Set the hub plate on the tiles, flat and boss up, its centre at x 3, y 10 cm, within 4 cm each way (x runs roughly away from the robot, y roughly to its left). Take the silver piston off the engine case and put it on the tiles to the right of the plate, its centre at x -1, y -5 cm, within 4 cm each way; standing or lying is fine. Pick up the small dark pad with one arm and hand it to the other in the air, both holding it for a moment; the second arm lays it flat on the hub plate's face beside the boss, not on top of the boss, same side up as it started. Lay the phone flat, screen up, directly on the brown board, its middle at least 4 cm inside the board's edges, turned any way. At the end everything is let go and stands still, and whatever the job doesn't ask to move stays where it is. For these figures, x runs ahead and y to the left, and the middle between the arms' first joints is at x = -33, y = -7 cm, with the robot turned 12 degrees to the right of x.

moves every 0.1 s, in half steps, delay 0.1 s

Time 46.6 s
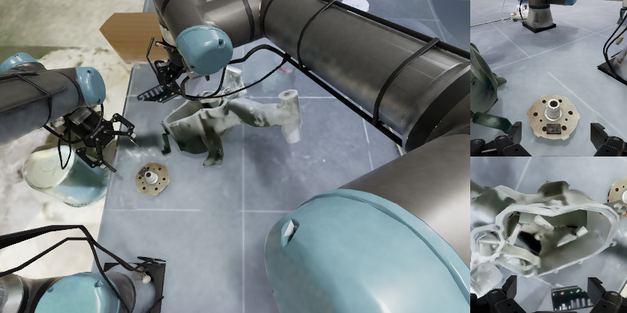C567 R466641364494600508408497462088 L422664318561566455441500419087

R638560639486556491500
R633558622486552491500
R591540582490536495500
R560526551494522497500
R534516528496512498500
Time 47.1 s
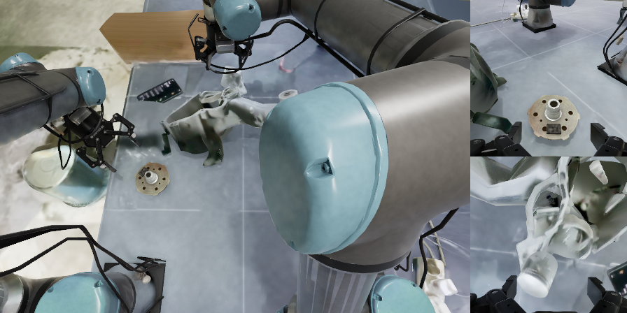C567 R486650385500600501400500490088 L423664318561566455441500419087

R516508515499506499500
R508504509
R504502504
hold
hold
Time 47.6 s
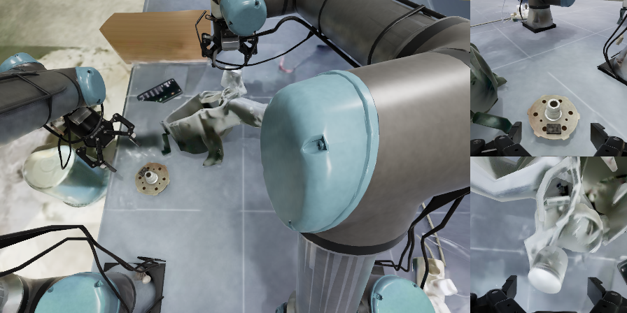C567 R489651387500600500400500494088 L423664318561566455441500419087

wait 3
R500512497
R499522496
R499534496
R499542496
R500546497
R500548497
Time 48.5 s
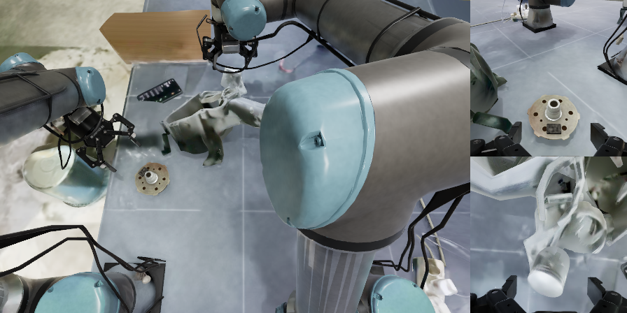C567 R490655387500600500400500494088 L423664318561566455441500419087

R500544497
R499538499
R499526499
R499516499
R499508499500500500460
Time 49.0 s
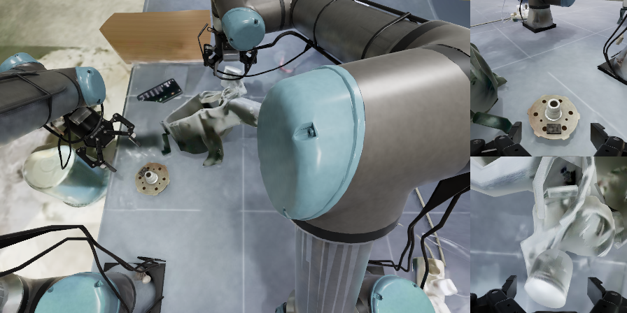C567 R490660387500600500400500494088 L423664318561566455441500419087

R499504499500500500460
R499502499500500500460
hold
R499500499500500500460
R500498500500500500460
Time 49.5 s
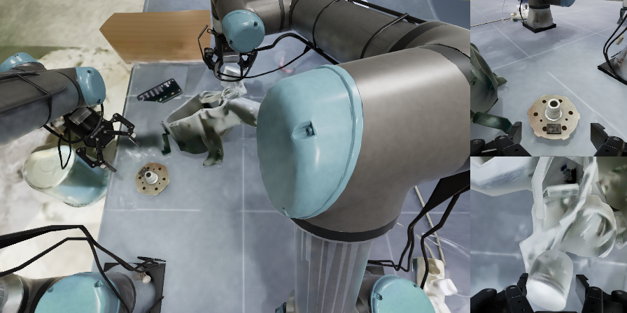C567 R490661387500600500400500494058 L423664318561566455441500419087

R500498500499500501460
R500498500499500501460
R500498500499500501460
hold
hold
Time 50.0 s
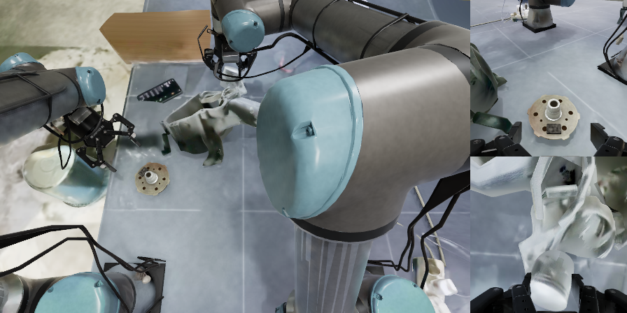C567 R489661387500600500400500494053 L422664318561566455441500419087

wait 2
R501488501
R501476501
R500472500
R499462501
R497456503
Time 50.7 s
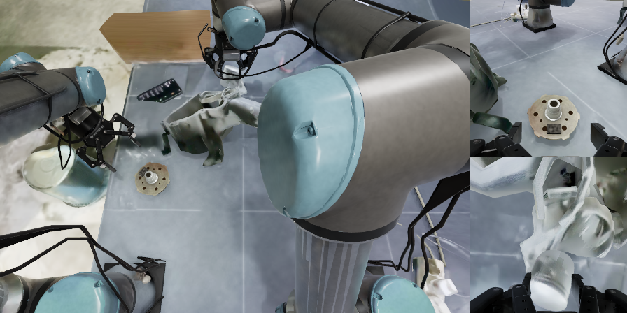C567 R490660387500600499400500494053 L422664318561566455441500419087

R497460503
R496456504
R494454505
R494460505
R493456507
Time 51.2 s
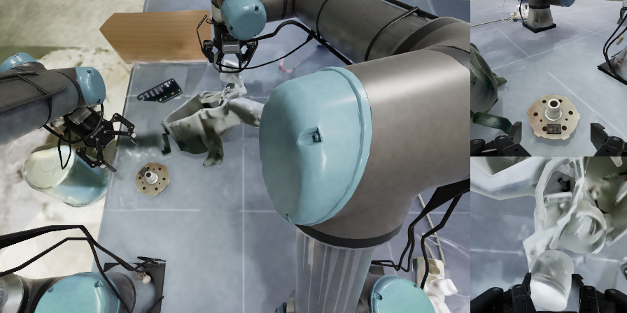C567 R489654388500600499400500494053 L422664318561566455441500419087

R493456507
R493458507
R491456508
R490456509
R488458508
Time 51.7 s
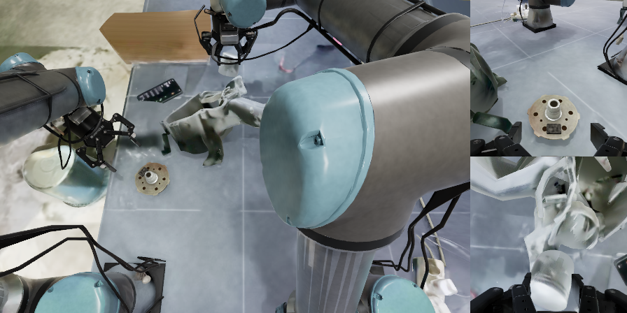C567 R489648389500600499400500494053 L422664318561566455441500419087

R487458509
R487456509
R488460511
R491470508
R493482504
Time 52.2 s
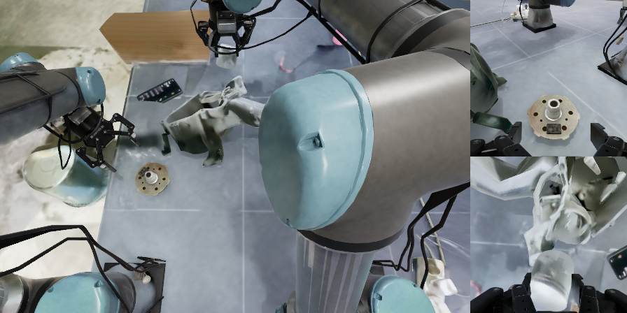C567 R487642390500600499400500494053 L422664318561566455441500419087

R494490503
R496496501
R496498498
hold
hold
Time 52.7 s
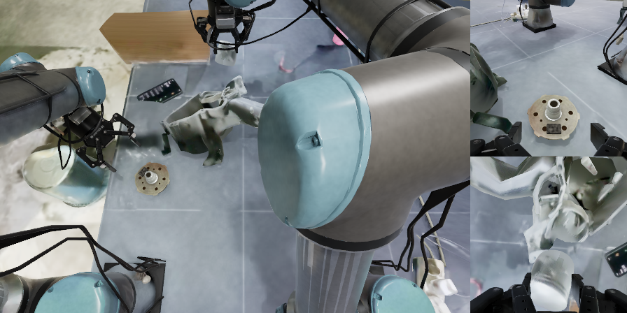C567 R487640391500600499400500494053 L422664318561566455441500419087

hold
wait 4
R499492487
R494468452
R486434396
R481402328
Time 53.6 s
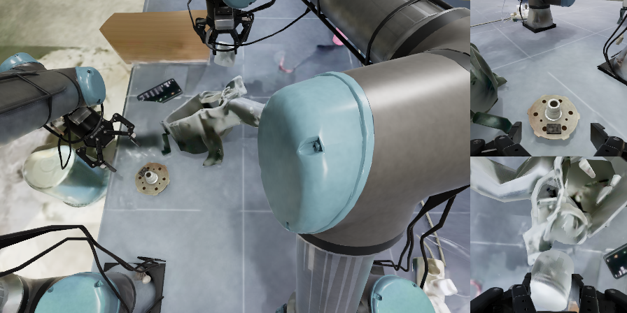C567 R486639389500600499400500494053 L422664318561566455441500419087

R481380263
R486402298
R495402261
R507412230
R510434280
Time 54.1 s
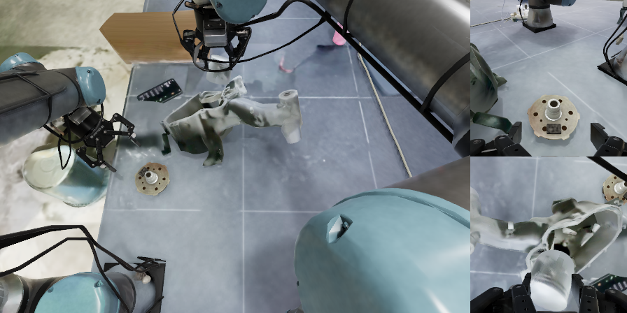C567 R483624359500600500400500494053 L422664318561566455441500419087

R521442253
R532458245
R529472297
R534482298
R536494320
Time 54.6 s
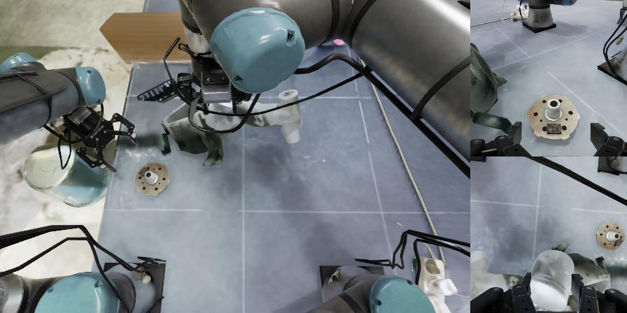C567 R486615323500600500400500494053 L422664318561566455441500419087

R532498354
R524502396
R515502437
R507502466
R504502483
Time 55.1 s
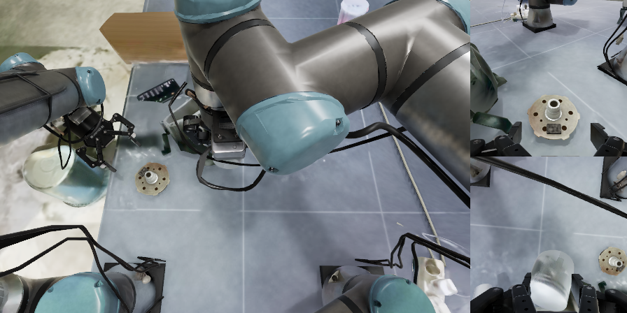C567 R490615304500600500400500494053 L422664318561566455441500419087

R502500493
hold
hold
hold
hold
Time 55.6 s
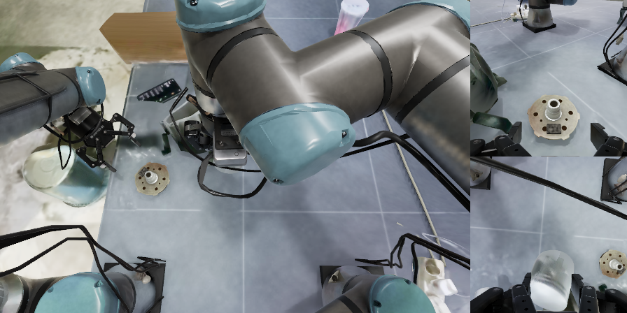C567 R491615301500600500400500494053 L422664318561566455441500419087

hold
R494512508
R479542519
R460588531
R442642540
R426688541
R421722532
R424738518
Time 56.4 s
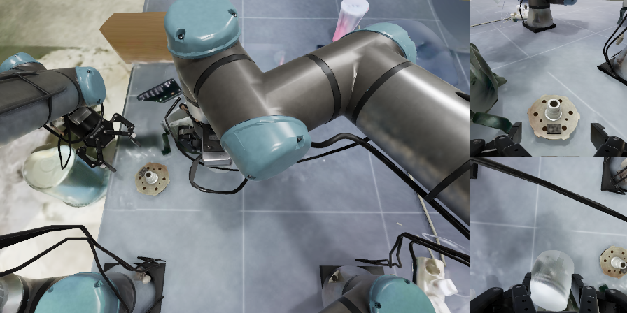C567 R484629307500600500400500494053 L422664318561566455441500419087

R433734501
R447708489
R463660483
R478606485
R488562490
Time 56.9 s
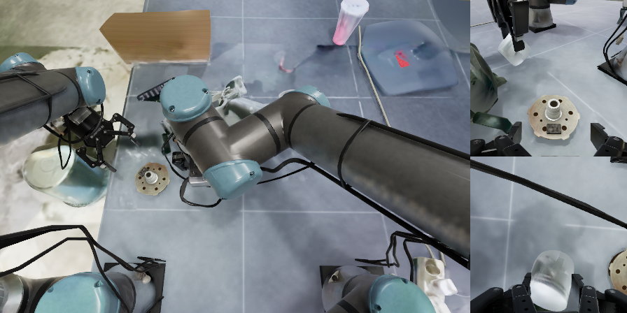C567 R475661308500600500400500494053 L422664318561566455441500419087

R493534493
R497516497
R499508496
R500504497
hold
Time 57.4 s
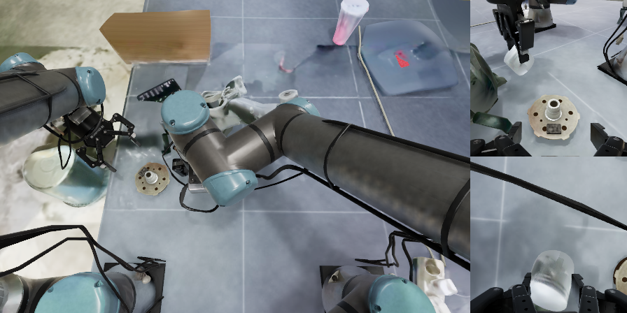C567 R474667307500600500400500494053 L422664318561566455441500419087

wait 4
R500508500
R500516500
R500526500
R500532500
R500530500
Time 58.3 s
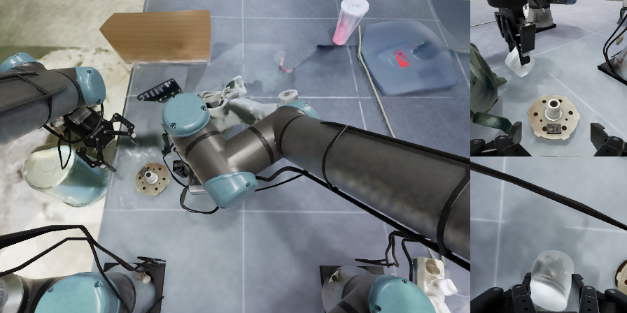C567 R474669306500600500400500494053 L422664318561566455441500419087

R500524500
R500518500
R500512500
R501508501500500500524
R501506501500500500524
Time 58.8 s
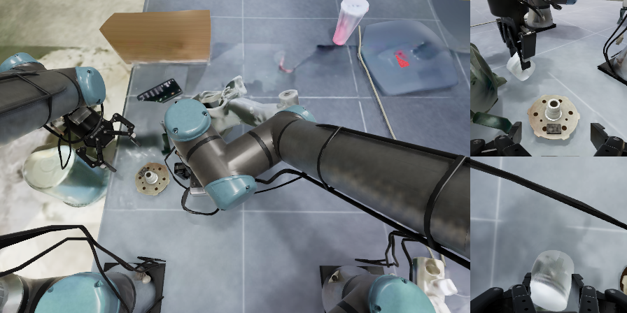C567 R474672306500600500400500494053 L422664318561566455441500419087

R501504501500500500524
R500502503500500500524
R499500501500500500522
R500500500500500500507
hold
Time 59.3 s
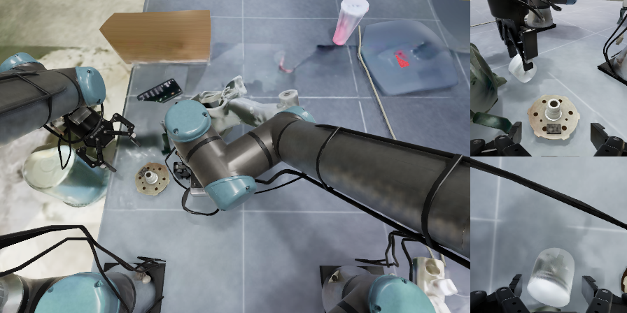C567 R474673306500600500400500494076 L422664318561566455441500419087

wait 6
R500488500
R500476500
R500472500
R499464501
R499460501
R500464500
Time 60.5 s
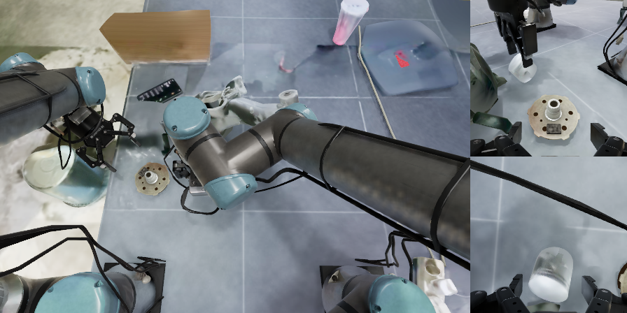C567 R474670306500600500400500494076 L422664318561566455441500419087

R500462500
R500460500
R500464500
R500472500
R500482500
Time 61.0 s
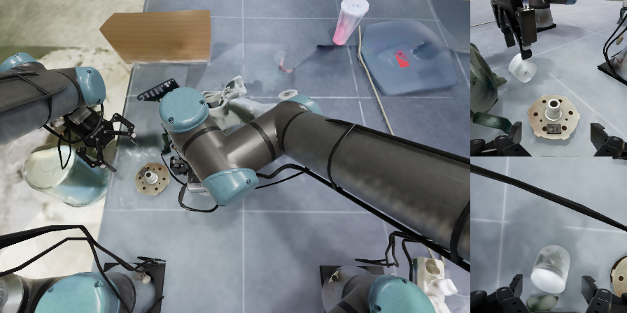C567 R474664306500600500400500494076 L422664318561566455441500419087

R500490500
R500496500
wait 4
R507494502
R528478504500498506500
R559454505500494511500
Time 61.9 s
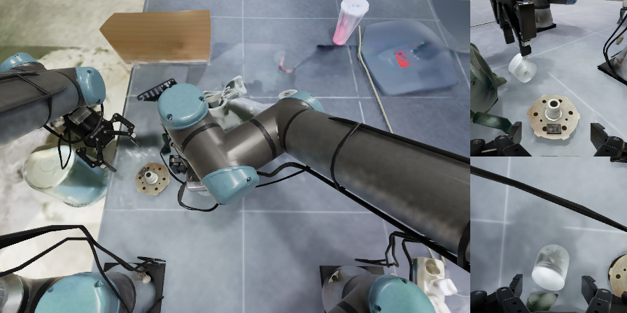C567 R474662307500600500400500494076 L422664318561566455441500419087

R593432501499492520500
R622414494502488526500
R641406485506486533500
R648406472511484536500
R645414462518484538500
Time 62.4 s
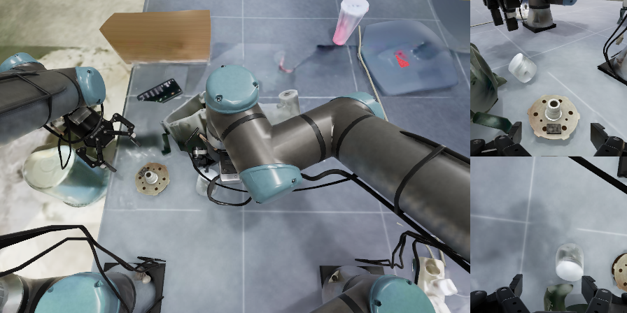C567 R488651307489599500401489490076 L422664318561566455441500419087

R629430455524484538500
R610446454528484534500
R588464457529486528500
R565478465527488521500
R544490474522490515500
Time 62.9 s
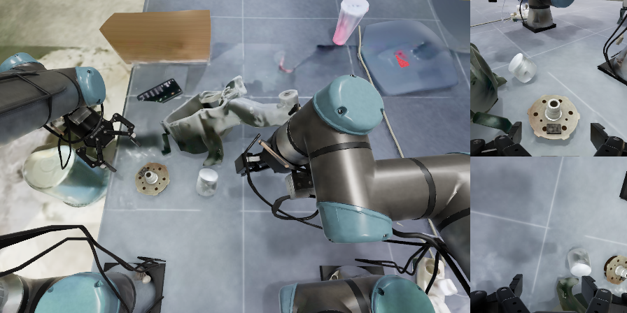C567 R507640301471595510406473480076 L422664318561566455441500419087

R526496484517494509500
R513500491510496505500
R506502495506498503500
R503502497
hold
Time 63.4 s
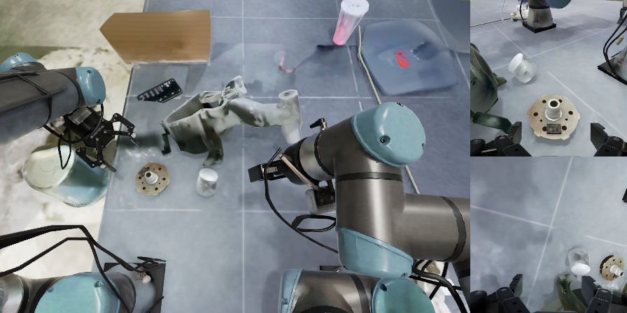C567 R511639299466592517408470474076 L422664318561566455441500419087

hold
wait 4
L499502501
L498504507498500504500
L497508514497496511500
L495514524495494518500
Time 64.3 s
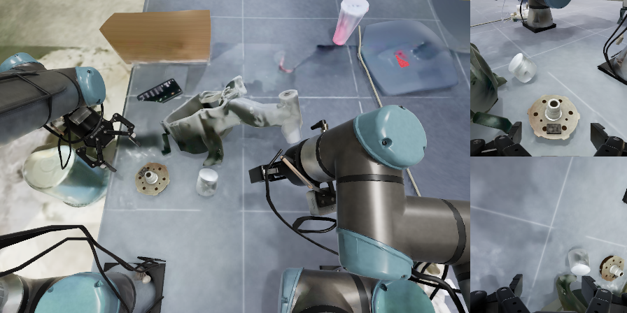C567 R512640298465592517408470474076 L422664318560566455441500419087

L494520535492490527500
L494524546490486534500
L492528559490482539500
L493532572490478545500
L492534583489474550500
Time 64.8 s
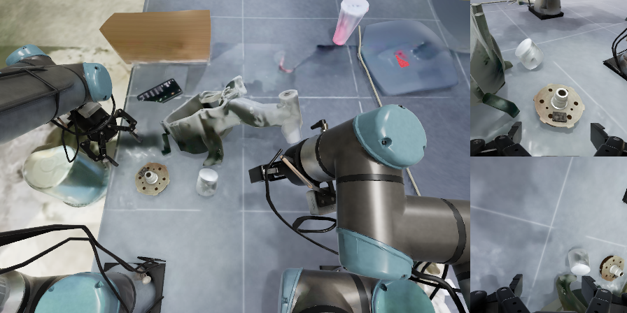C567 R512639298465592517408470474076 L422667322554571455445490417087

L493536593492468553500
L495536605493464558500
L498536613497458559500
L502534620502454561500
L506530628506450560500
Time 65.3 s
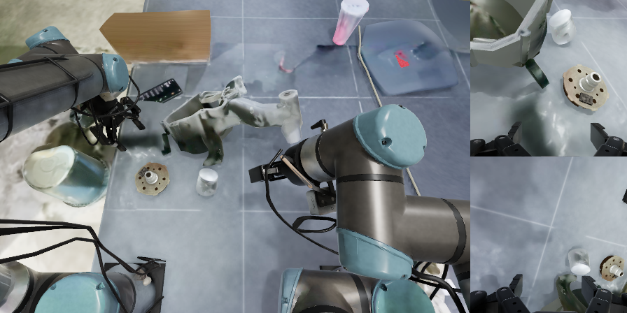C567 R512639298465592517408470474076 L420672336540582459464473411087

L510526632509446560500
L514522636513444556500
L518518638516440553500
L524512638519440548500
L527508636521438543500
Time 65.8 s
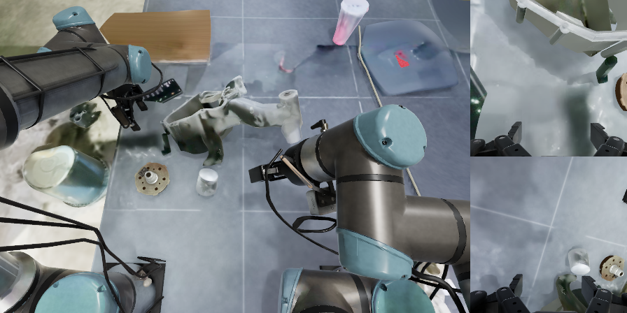C567 R512639298465592517408470474076 L422676357520594472502471404087

L530504630524440538500
L531500623524442532500
L533498613524444529500
L532496603524448524500
L531494591523454519500
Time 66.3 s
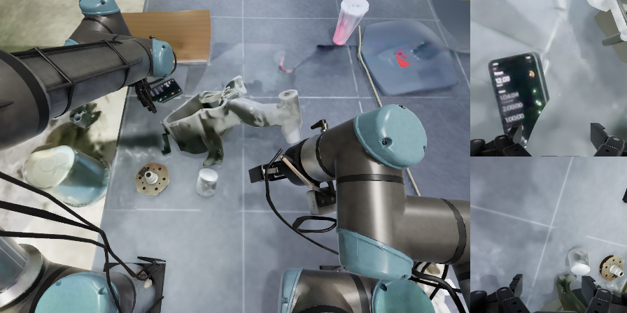C567 R512639298465592517408470474076 L426677376507599488536486408087

L528494578519462515500
L524494562516470512500
L519496545512478508500
L513498529507486505500
L508498517504492502500
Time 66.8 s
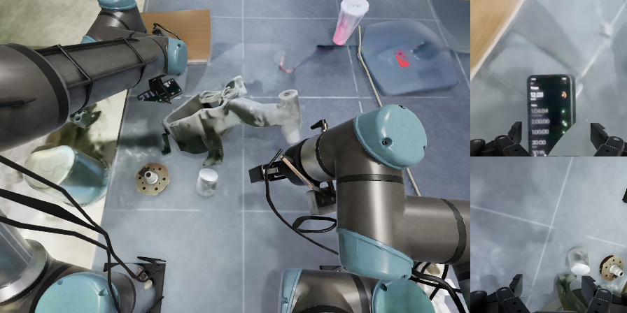C567 R512639298465592517408470474076 L429676387501600499554498416087

L505500509
L501500504
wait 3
L504512502
L506522500
L507530502
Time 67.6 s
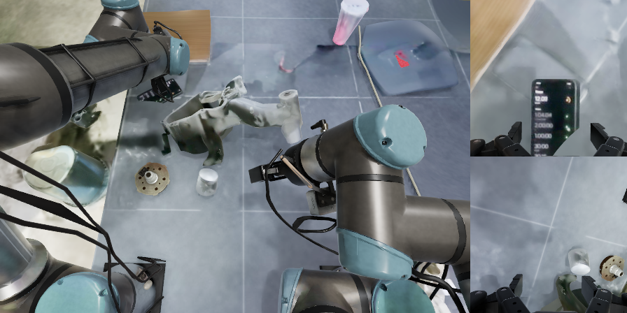C567 R512639298465592517408470474076 L430676389500600500556500417087

L506538500
L503542497
L503544497
L500544497
L500544497
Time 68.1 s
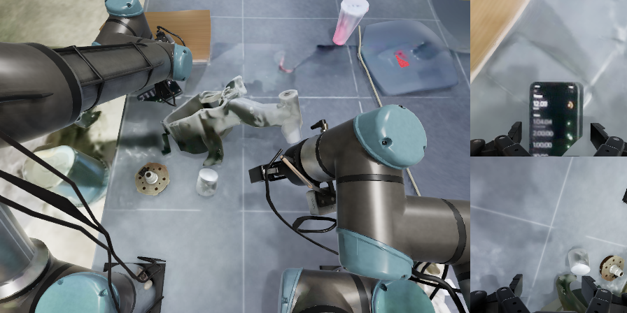C567 R512639298465592517408470474076 L431681389500600500556500417087

L500534497
L500530497
L500528497
L500518497
L500512497
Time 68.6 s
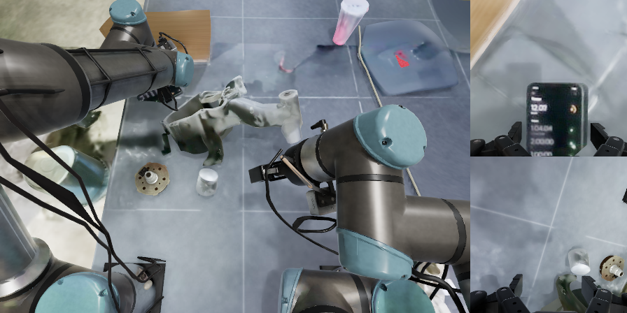C567 R512639298465592517408470474076 L431686389500600500556500417087

L500506497499500501460
L500502497499500501460
L500502497500500500460
hold
L500500497500502500460
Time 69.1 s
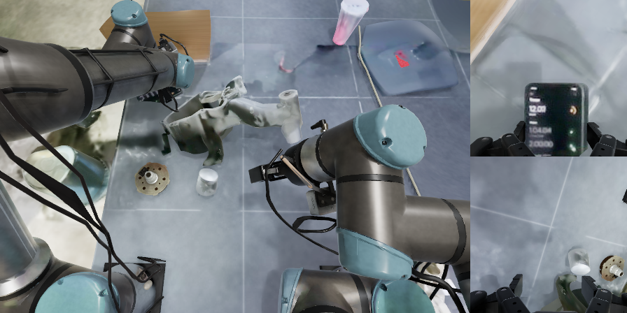C567 R512639298465592517408470474076 L431687389500600500556500417078

L500500497500502500460
L500500497500502500460
hold
hold
hold
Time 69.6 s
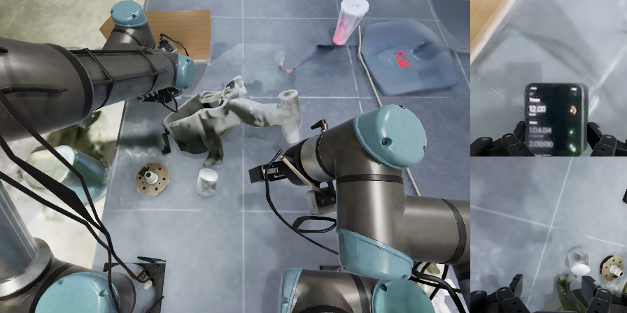C567 R512639298465592517408470474076 L431687389500600500555500417078

hold
L499488499
L499476499
L499464499
L500454500
L500448503
L500446503
L500458503
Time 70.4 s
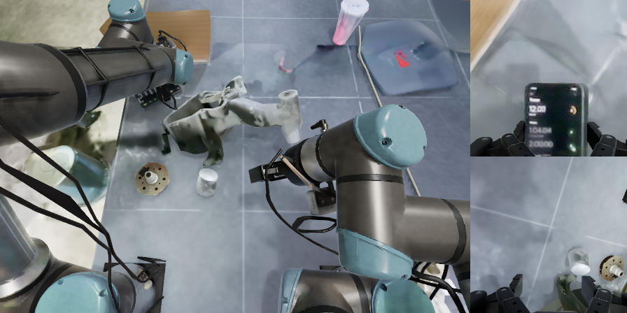C567 R512639298465592517408470474076 L431683388500600500555500417078

L500468503
L500480503
L500488503
L500492503
L500494503
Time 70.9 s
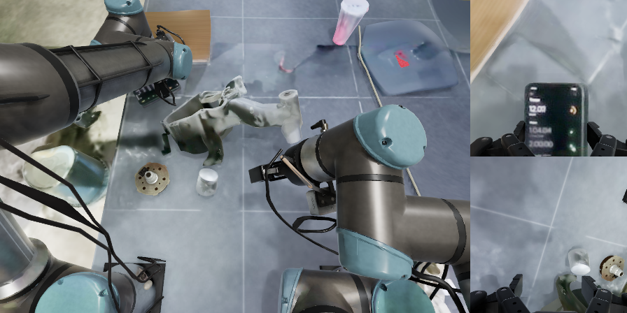C567 R512639298465592517408470474076 L431679388500600500555500417078

L500494503
L500496500
hold
hold
hold
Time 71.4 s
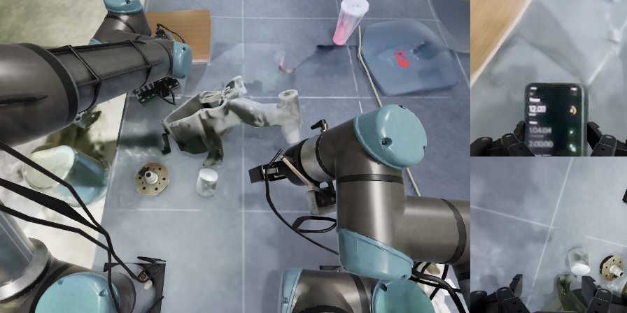C567 R512639298465592517408470474076 L431678389500600500555500417078

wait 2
L501502507
L500498530
L501496564
L498494602
L498494637
L493492667
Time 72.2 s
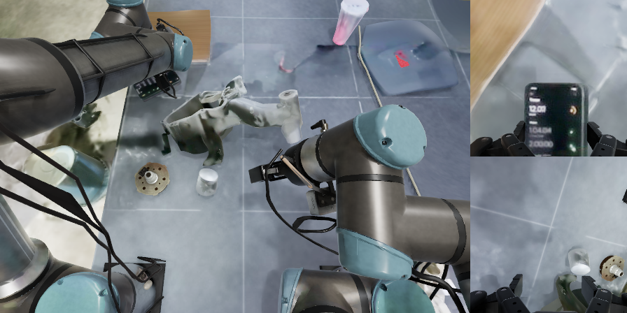C567 R512639298465592517408470474076 L431677395500600500555500417078

L486494686
L479496696
L473500696
L466504685
L461508671
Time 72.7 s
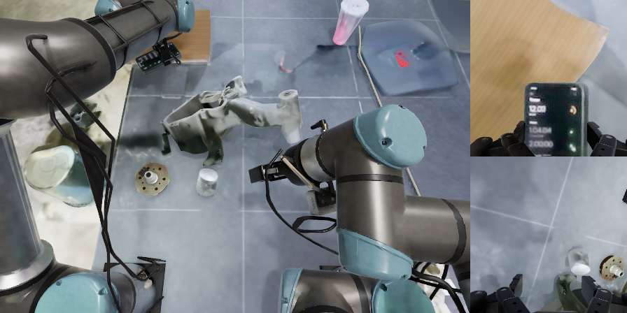C567 R512639298465592517408470474076 L429676423500600500555500417078

L458512650
L461514626
L465514598
L473512568
L483510543
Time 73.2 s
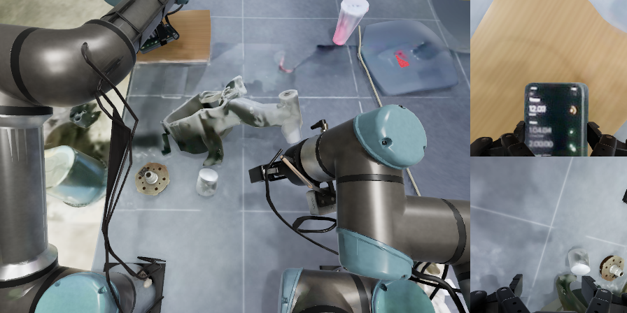C567 R512639298465592517408470474076 L423677444500600500555500417078

L489508524
L495506513
L497506506
L500504503
L499504501
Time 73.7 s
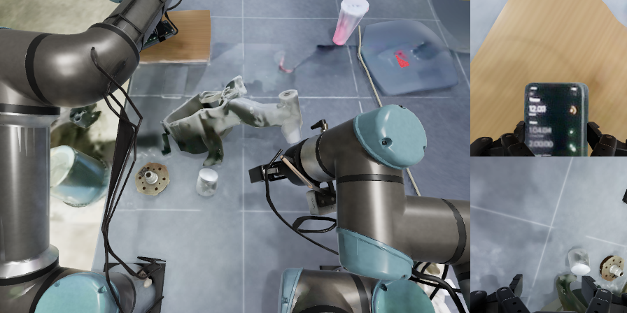C567 R512639298465592517408470474076 L422677448500600500555500417078

hold
hold
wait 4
L500510500
L500520500
L500520500
